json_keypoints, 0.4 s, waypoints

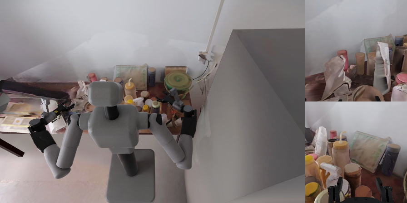R 314 -280 261, 71 69 -17, 70 -72 1, 70. L 262 421 227, 89 -38 -26, -39 -92 2, 70. Camera -480 -213 1179, 62 0 -78, 0 -100 0
{"right": {"points": [229.0, -362.2, 281.0, 282.6, -247.5, 260.7, 345.3, -312.0, 261.4]}, "left": {"points": [155.3, 467.2, 257.7, 244.1, 379.8, 227.3, 279.5, 463.0, 226.0]}}

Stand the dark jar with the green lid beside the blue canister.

{"right": {"points": [161.9, -367.7, 259.9, 206.1, -248.6, 242.3, 274.1, -308.1, 242.7]}}
